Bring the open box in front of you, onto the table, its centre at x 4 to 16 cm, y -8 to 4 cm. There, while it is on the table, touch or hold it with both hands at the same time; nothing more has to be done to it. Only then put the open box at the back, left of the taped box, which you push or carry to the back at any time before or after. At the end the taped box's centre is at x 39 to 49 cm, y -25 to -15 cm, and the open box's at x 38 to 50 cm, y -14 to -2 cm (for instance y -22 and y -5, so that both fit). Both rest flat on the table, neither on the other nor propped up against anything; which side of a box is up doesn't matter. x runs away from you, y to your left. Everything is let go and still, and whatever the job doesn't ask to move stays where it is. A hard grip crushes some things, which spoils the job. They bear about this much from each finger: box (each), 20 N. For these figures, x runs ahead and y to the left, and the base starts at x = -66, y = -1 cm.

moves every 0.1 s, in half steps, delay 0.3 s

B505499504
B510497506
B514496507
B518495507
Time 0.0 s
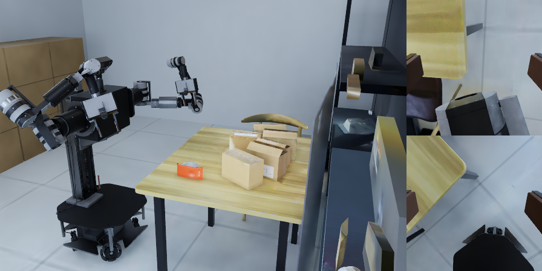C520 R394639635529595488412521458075e325603586 L478663846518598489409521536074e488663885 E500528

B519494509
B520494509
B520494509
B520494509
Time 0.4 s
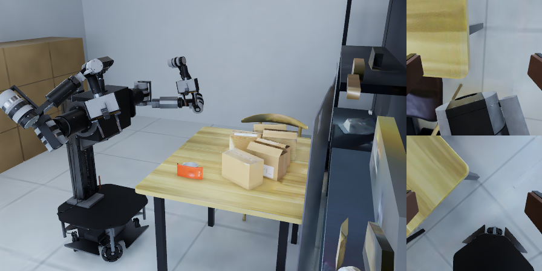C520 R398639634529595488412521457075e330603584 L480664846518598489409521535074e490663885 E500528

B520494509
B520493509
B520493510
B520493509
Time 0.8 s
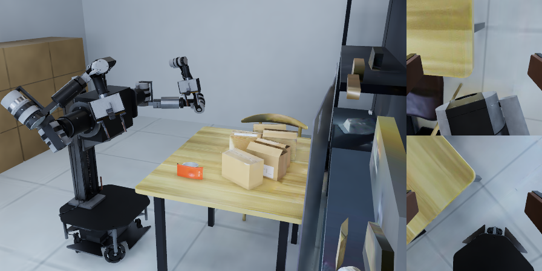C520 R404639632529595488413521455075e337603581 L483664845518598489408521533074e492663885 E500528

B520493509
B520494509
B520494510
B520494510
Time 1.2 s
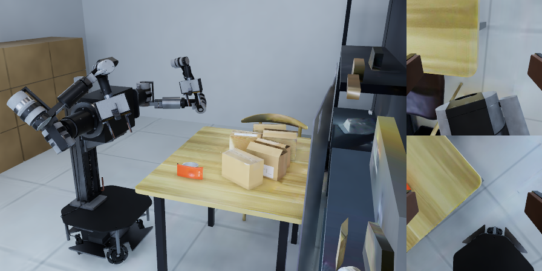C520 R411639630529595489414521454075e344603578 L486664845518598489408521532074e495663884 E500528

B520493509
B520493510
B519493509
B519493509
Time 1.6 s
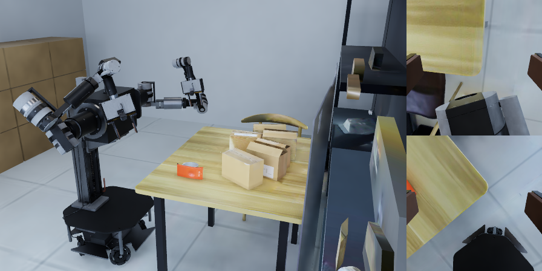C520 R417639629530595489415521452075e351603576 L489664844519598490407521530074e497663884 E500528

B519494509
B520494509
B520494509
B520493509
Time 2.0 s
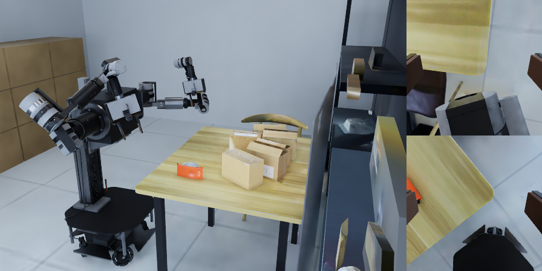C520 R423639627530595490415521451075e358603573 L491664844519598490407521529074e499663884 E500528

B520493510
B520493510
B520493510
B520493509
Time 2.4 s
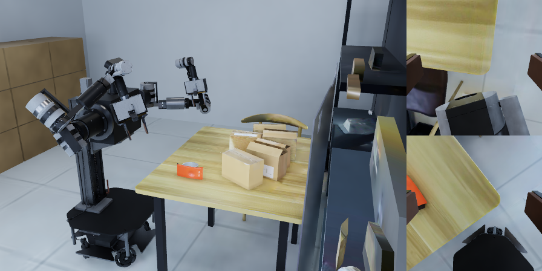C520 R430639626530595490416521450075e366603571 L494664844519598490406521527074e501663884 E500528

B520493509
B520494509
B519494509
B519494509
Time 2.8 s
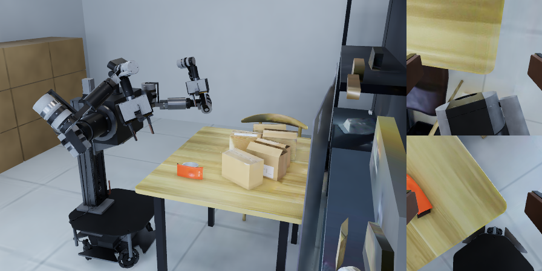C520 R436639625530595491417521448075e373603568 L497664843519598491406521526074e503663884 E500528

B519493509
B520493509
B520493510
B520493510
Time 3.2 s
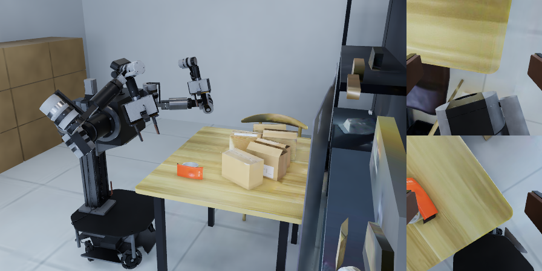C520 R442639624530595491418521447075e380603566 L500664843519598491405521524074e505663883 E500528

B520493509
B520494509
B520494509
B519494509
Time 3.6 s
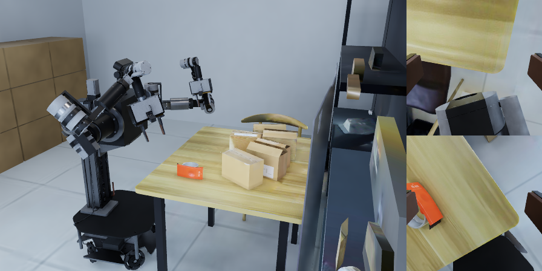C520 R449639622530595492419521446075e388603564 L503664843519598491405521522074e508663883 E500528

B519493510
B519493510
B519493510
B520493509
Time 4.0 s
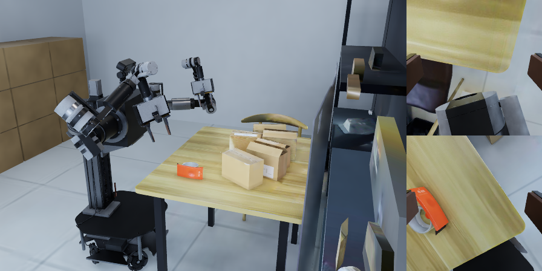C520 R456639621530595492420521444075e396603562 L506664843520598492404521521074e510663883 E500528

B520493509
B520493509
B520493509
B520494509
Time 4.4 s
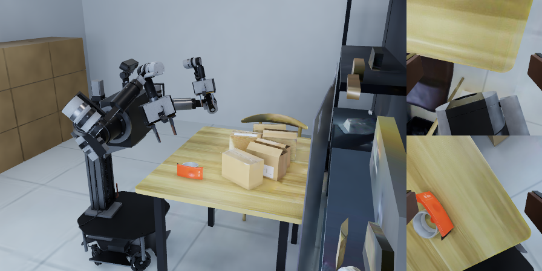C520 R462639621531595493421521443075e403603560 L509664843520598492404521519074e512663883 E500528

B519494509
B519494509
B519493509
B519493510
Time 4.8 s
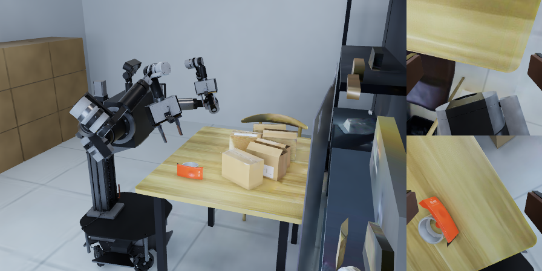C520 R468639620531595493422521442075e410603558 L511664843520598492404521518074e514663883 E500528

B520493510
B520493509
B520493509
B520493509
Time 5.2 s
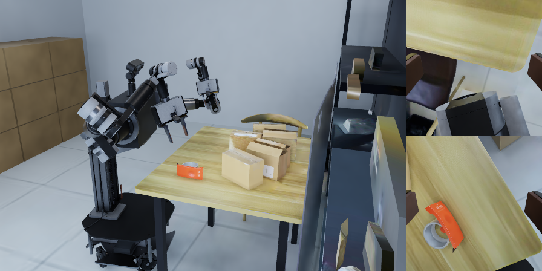C520 R475639619531595494423521440075e418603557 L514664843520598493404521516074e517663883 E500528

B519493509
B519493509
B519494510
B519494510
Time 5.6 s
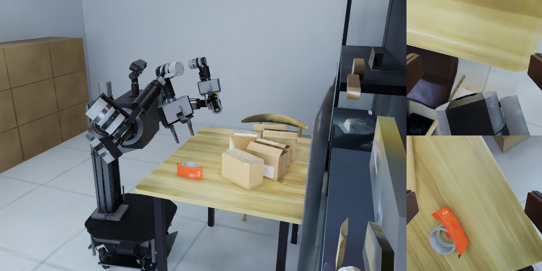C520 R482639619531595494424521439075e426603555 L517664843520598493403521515074e519663883 E500528

B520494510
B520493510
B520493509
B520493509
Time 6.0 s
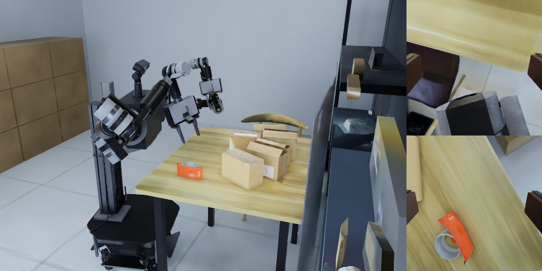C520 R488639618531595495425521438075e432603554 L520664843520598493403521513074e521663884 E500528

B519493509
B519493509
B519494509
B519494509
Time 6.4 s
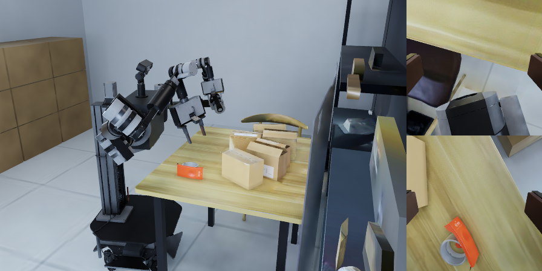C520 R494639618531595495426521437075e440603553 L523664843520598493403521512074e523663884 E500528

B520494509
B520494510
B520494509
B520494510
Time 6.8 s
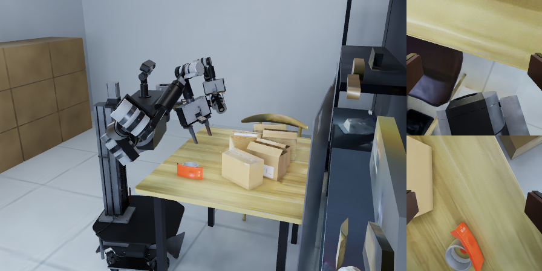C520 R502639618531595496427521435075e449603552 L526664843520598494403521510074e525663884 E500528

B520494510
B520494509
B520494509
B520494509
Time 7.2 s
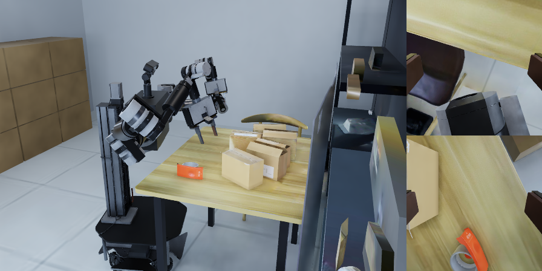C520 R508639617531595497428521434075e456603550 L529664843520598494403521508074e527663884 E500528

B519495509
B519495509
B519495509
B520495510
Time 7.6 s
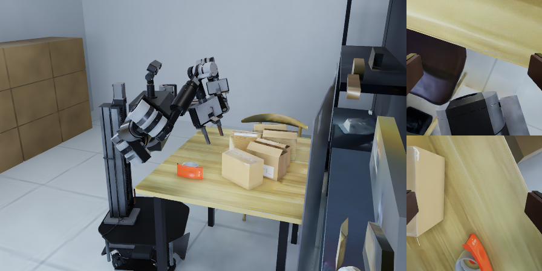C520 R515639617531595497429521433075e464603549 L531664844521598495402521507074e530663884 E500528

B520495510
B516497507
B511498505
B506500503
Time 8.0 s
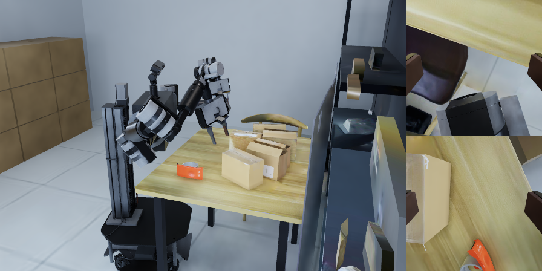C520 R521639617531595498430521432075e471603549 L534664844521598495402521505074e531663884 E500528

hold
hold
hold
hold
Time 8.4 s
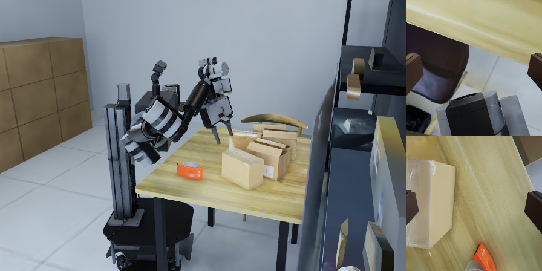C520 R524639617531595498430521431075e475603548 L535664844521598495402521504074e532663884 E499529

E406583
E406583
E450537
E489506
hold
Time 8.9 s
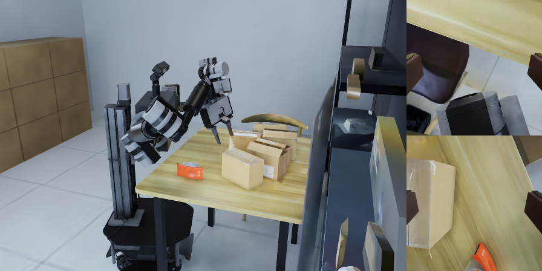C520 R524639617531595498431521431075e475603548 L535664844521598495402521504074e532663885 E489539

hold
R503500512e506494509
R511506547e520476528
R519516589499500498500e536456557
R519528620498502496500e547440583
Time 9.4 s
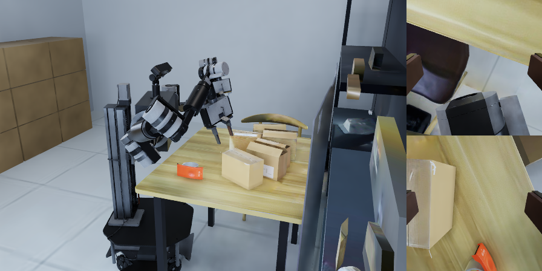C520 R524639618531595498430521431075e477601551 L535664844521598495402521504074e532663885 E481545

R514542641497504497500e547428606
R508556648496504495500e543422627
R501566640496506495500e533426635
R494574628494508496500e524432644
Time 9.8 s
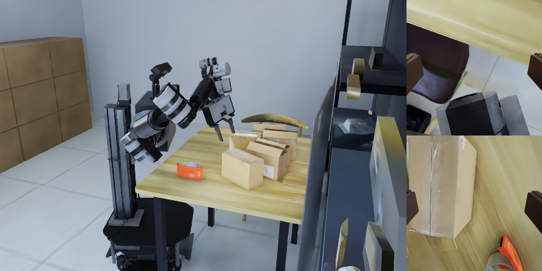C520 R528644640533594498430523433075e483593563 L535664844521598495402521504074e532663885 E481545

R492574607493508494500e512442640
R490568582493508494500e503456624
R491554553494506496500e497470594
R494532528497504497500e497484555
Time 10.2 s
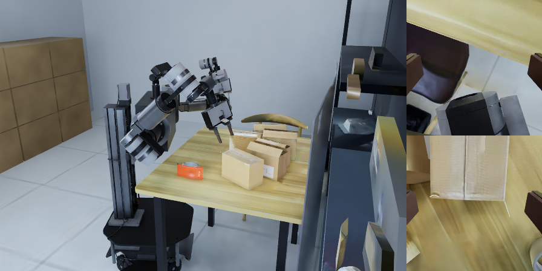C520 R528661672537593493426524437075e490577594 L535664844521598495402521504074e532663885 E481545

R499510509e498494520
hold
hold
hold
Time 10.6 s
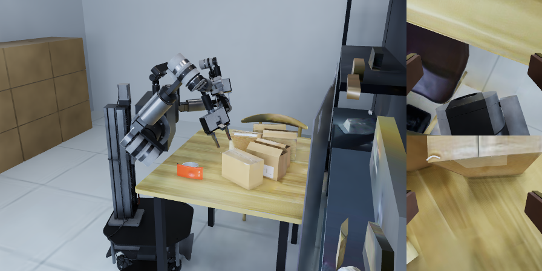C520 R527669679538592489425525439075e490572609 L535664844521598495402521504074e532663885 E481545

hold
R501512497500500500490
R503524497500500500490
R503526497
R503526497
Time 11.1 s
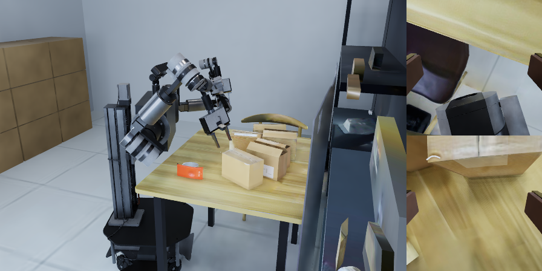C520 R527669679539592489425525439072e490572609 L535664844521598495402521504074e532663885 E481545

R502524495
R502526495500500500489
R505526496500500500489
R505528496500500500495
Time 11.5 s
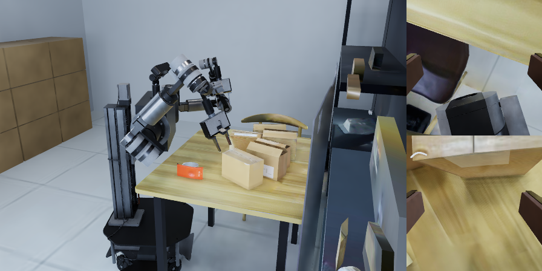C520 R528675679539592489425525439066e492574610 L535664844521598495402521504074e532663885 E481545

R503528497
R502524495
R508518488
R515514483
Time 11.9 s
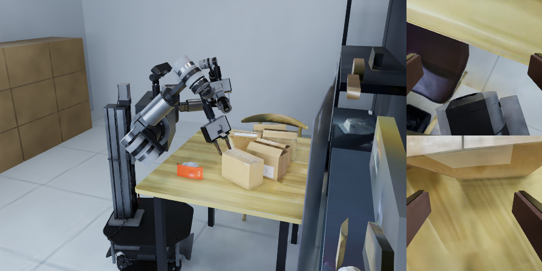C520 R529681678539592490425525439057e494576610 L535664844521598495402521504074e532663885 E481545

R510508487
R511504485
R516500481
R518500480
